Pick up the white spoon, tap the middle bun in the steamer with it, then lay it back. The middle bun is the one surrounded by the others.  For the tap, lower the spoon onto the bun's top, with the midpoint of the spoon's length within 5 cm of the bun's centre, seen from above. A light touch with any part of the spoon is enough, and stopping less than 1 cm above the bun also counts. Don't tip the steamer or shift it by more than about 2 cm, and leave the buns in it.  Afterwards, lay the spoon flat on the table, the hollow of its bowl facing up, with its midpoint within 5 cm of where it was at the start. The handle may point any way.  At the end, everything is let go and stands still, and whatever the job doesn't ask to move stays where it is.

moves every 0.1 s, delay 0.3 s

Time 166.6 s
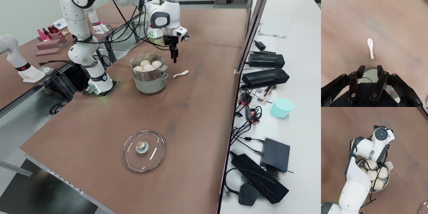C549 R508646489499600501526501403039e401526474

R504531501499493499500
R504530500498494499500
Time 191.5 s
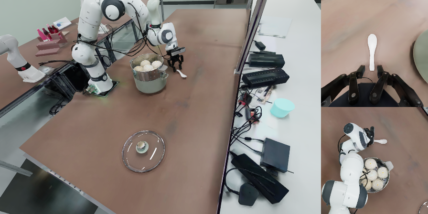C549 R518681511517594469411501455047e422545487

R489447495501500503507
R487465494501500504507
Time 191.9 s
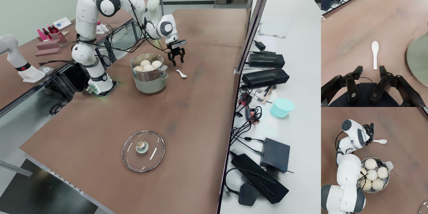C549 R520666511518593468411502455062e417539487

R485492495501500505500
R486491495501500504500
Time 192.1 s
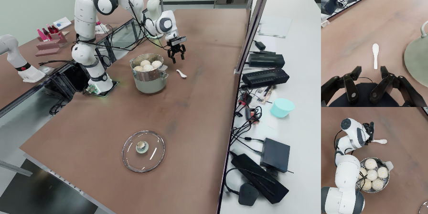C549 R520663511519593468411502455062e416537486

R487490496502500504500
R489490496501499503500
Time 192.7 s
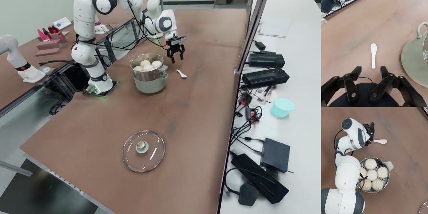C549 R517661510515594469411500455062e414536485

R501502501
R502502501
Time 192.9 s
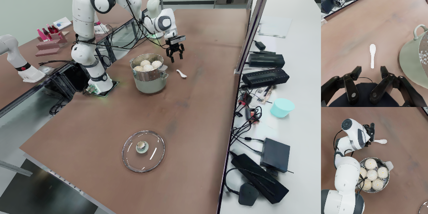C549 R516660510515594469411499454062e413535485

R503502501
R503502501
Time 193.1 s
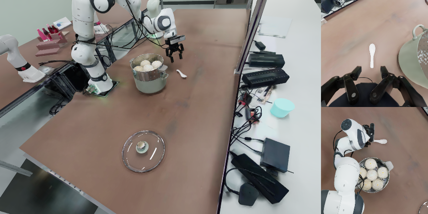C549 R516660510515594469411499454062e413535485

R503502501
R503502501
R503502501
R503502501
R503502501
R503502501
R503501501
R503501501
R503501501
R502501501
R502500500
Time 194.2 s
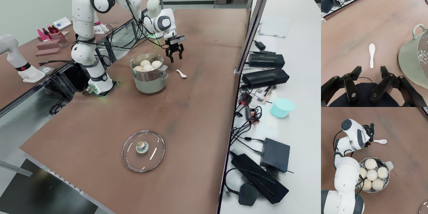C549 R516661510515594469411499454062e413535485

hold
hold
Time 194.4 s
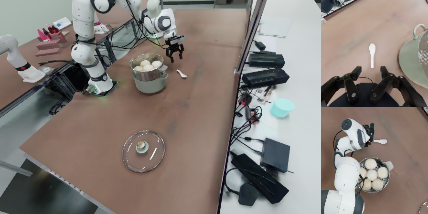C549 R516661510515594469411499454062e413535485

hold
hold
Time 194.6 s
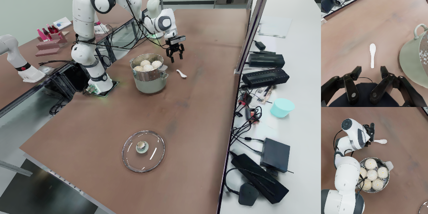C549 R517661510515594469411499454062e413535485

done
